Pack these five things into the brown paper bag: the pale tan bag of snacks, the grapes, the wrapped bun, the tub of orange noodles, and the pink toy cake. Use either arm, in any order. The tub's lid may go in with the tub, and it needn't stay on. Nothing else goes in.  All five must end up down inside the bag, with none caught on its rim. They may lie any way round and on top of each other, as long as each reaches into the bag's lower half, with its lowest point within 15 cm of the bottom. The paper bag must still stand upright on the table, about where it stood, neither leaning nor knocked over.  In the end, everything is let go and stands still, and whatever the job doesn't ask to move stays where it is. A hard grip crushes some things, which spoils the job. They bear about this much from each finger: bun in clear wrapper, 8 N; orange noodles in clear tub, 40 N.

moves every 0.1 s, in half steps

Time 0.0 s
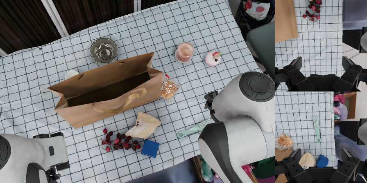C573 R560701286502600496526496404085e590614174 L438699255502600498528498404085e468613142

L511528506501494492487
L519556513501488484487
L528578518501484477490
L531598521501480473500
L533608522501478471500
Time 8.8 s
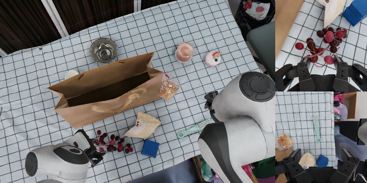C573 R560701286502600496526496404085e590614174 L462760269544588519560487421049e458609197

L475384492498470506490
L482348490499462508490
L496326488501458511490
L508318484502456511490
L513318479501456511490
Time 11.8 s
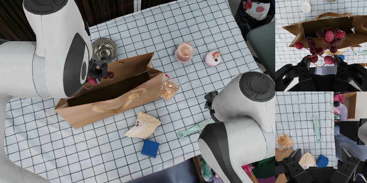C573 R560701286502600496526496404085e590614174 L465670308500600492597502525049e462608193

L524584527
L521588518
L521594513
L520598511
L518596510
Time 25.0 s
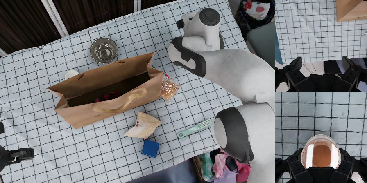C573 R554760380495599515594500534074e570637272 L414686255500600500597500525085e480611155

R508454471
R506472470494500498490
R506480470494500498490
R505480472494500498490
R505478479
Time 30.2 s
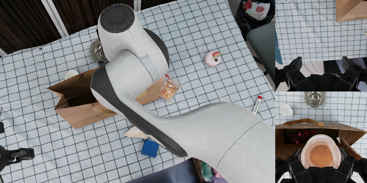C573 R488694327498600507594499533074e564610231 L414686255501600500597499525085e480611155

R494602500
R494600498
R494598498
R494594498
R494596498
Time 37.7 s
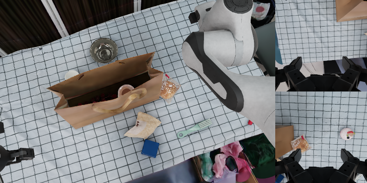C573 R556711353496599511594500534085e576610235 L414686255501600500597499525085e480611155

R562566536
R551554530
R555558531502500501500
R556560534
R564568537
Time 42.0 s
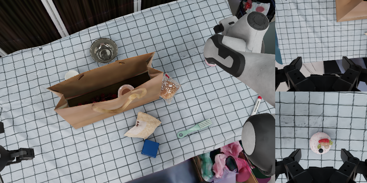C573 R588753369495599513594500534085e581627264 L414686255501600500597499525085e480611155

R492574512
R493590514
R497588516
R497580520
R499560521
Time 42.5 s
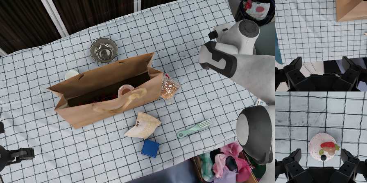C573 R587766368496599512594499535085e581633269 L414686255501600500597499525085e480611155

R501544522
R502528520
R501516517
R501512517
R499510515
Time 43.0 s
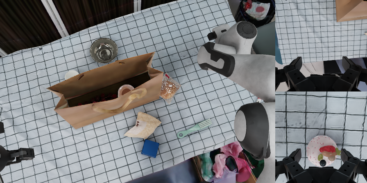C573 R587768370496599512594499535085e581635271 L414686255501600500597499525085e480611155

R500512513501502503465
R501514511501502503465
R501514509501500503469
R502510507500500500478
R501508504500500500488
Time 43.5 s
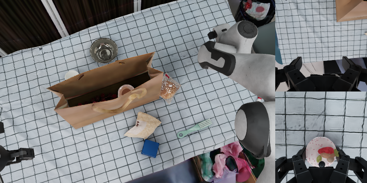C573 R587769371495599513594500534060e582636272 L414686255501600500597499525085e480611155

R499510502500500500490
R500510500500500500490
R500508500500500500490
R500508500
R500508500
R498508499
R500506500
R499492496
R501478490
R503452486
R504426482
R505430480
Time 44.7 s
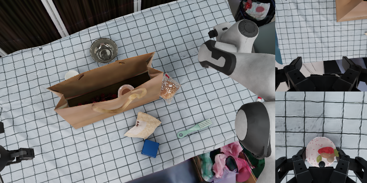C573 R587767372495599515594500534060e582635272 L414686255501600500597499525085e480611155

R503438478
R501454471
R501466466494498500490
R500474464492498499490
R500474464494498500490
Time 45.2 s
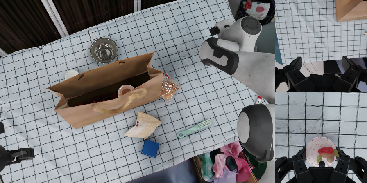C573 R587763372495599514594500534060e582633270 L414686255501600500597499525085e480611155

R501472471
R503474480
R502480488
R504490495
hold
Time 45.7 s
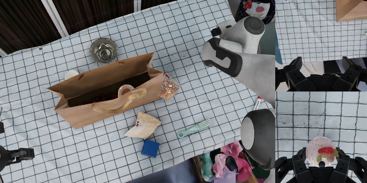C573 R587759369494599513594501535060e582630266 L414686255501600500597499525085e480611155

R503506503
R502508505
R502508507
R501506509
R501506509
R499506508
R501506509
R501504509
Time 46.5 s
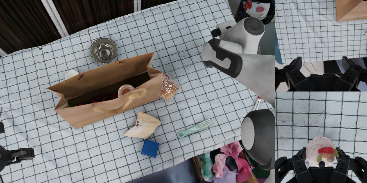C573 R587759368495599512594501535060e582630266 L414686255501600500597499525085e480611155

R501502511
R501500511
R499500510
R500500506
hold
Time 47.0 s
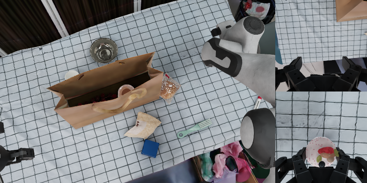C573 R588760369495599513594500535060e582630267 L414686255501600500597499525085e480611155

hold
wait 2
R492460493
R486420487
R454388474498502499490
R426366458
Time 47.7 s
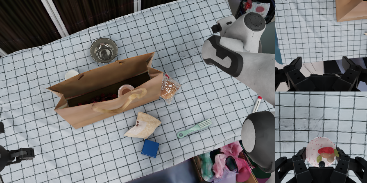C573 R586752371496599515594499534060e581627264 L414686255501600500597499525085e480611155

R400362440494500500490
R419400439494500500490
R420408430494500500490
R421412427492500499490
R412402423492500499490
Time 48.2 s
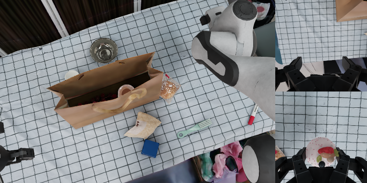C573 R569733367496599514594499534060e577619252 L414686255501600500597499525085e480611155

R399390423492500499490
R392382421492500499490
R392380421494500500490
R396382422494500500490
R399384425494500498490
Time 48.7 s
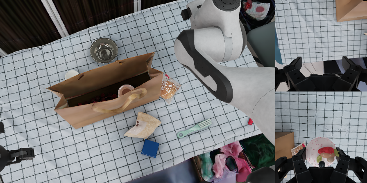C573 R548713359496599513594500534060e574613240 L414686255501600500597499525085e480611155

R400384428492500497490
R397388431492500497490
R394392434492500497490
R401410437492500497490
R411428440492500497490
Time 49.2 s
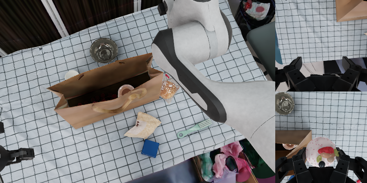C573 R528694350496599512594500534060e572610232 L414686255501600500597499525085e480611155

R420444443492500497490
R448462455492500497490
R447470452492500497490
R442472448492500497490
R429470442492498497490
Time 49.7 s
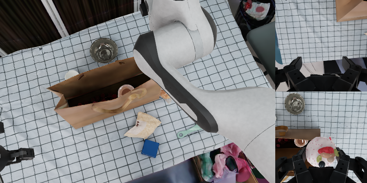C573 R515687344496599510594500534060e570609230 L414686255501600500597499525085e480611155

R442474448493498496490
R437476445493498496490
R435478444493500496490
R428480439492500497490
R441484450492498497490
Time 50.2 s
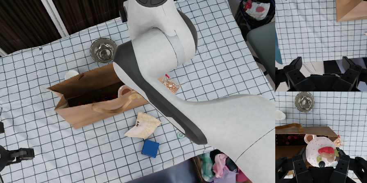C573 R502684336497600509594500534060e568609229 L414686255501600500597499525085e480611155

R437492449493498496490
R433500450493498496490
R424506444493500496490
R436536453493498496490
R453562463493498496490
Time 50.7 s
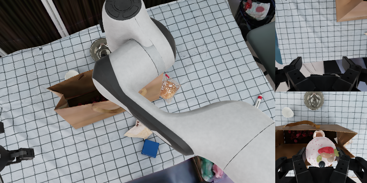C573 R490685329497600507594500534060e565610230 L414686255501600500597499525085e480611155

R472578476493498496490
R487594487
R495602490
R498600487
R501600484
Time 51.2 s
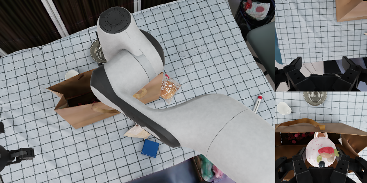C573 R487702329499600504594500534060e562612235 L414686255501600500597499525085e480611155

R502598482
R502594482
R502594482
R502594482
R504590482
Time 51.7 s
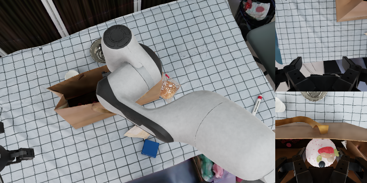C573 R487719328499600504594500534060e560615240 L414686255501600500597499525085e480611155

R504568482
R503556484
R503546484
R503540486
R503538486
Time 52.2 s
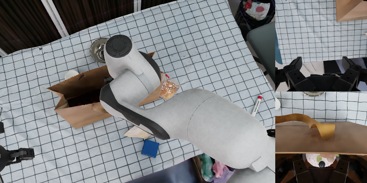C573 R487730328499600504594500534060e558617243 L414686255501600500597499525085e480611155

R505534487
R505528487
R505524487
R505522487
R505522487
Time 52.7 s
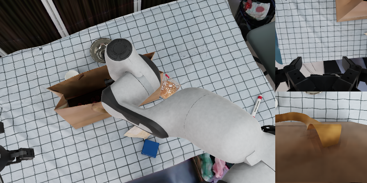C573 R487735328499600504594500534060e557618245 L414686255501600500597499525085e480611155

R505520487
R505516487
R505510487
R505506487502500501525
R505502487502500501525
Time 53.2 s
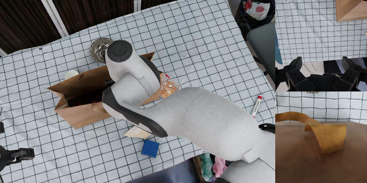C573 R487737328498600504594500534066e557619246 L414686255501600500597499525085e480611155

R505502485502500501524
R505500485500500500515
R506498487500500500505
R505494491
R504492495
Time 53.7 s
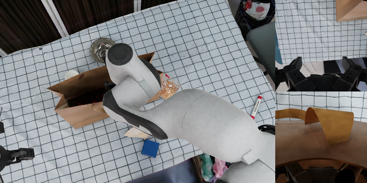C573 R487738326499600505594500535085e557618245 L414686255501600500597499525085e480611155

R503492497
R501496498
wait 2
R498504499
R498504499
hold
R497502501
R496502501
R497502501
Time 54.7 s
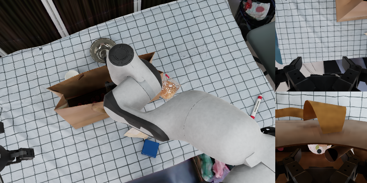C573 R488737326499600505594500534085e558618244 L414686255501600500597499525085e480611155

hold
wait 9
R497500503
R497498503
R497452503
R497404501
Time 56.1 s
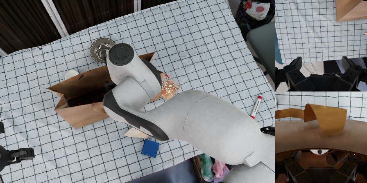C573 R487736326498600505594500534085e558617244 L414686255501600500597499525085e480611155

R500360500
R507330492
R510318484
R513320481
R521328482496500494500
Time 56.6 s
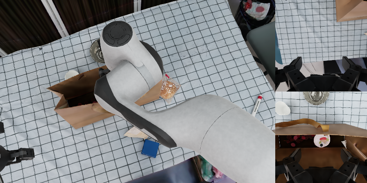C573 R486707328497600506594501533085e562613236 L414686255501600500597499525085e480611155

R528336486494502494500
R553376495487510494500
R575410504481516494500
R592442510477522492500
R602470516475526492500
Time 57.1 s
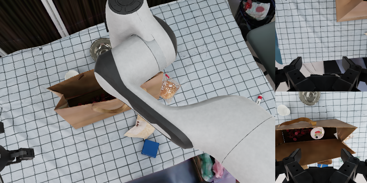C573 R495687329499600500597501525085e565611232 L414686255501600500597499525085e480611155

R604484517475526492500
R600494515475528493500
R598498517475528493500
R596498516472530495500
R594496515472530495500
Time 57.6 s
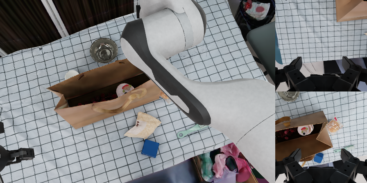C573 R514686333500599487600501509085e568611235 L414686255501600500597499525085e480611155

R593498517472532497500
R593500517473534497500
R587500517473534497500
R581514515473536497500
R578528514473540499500
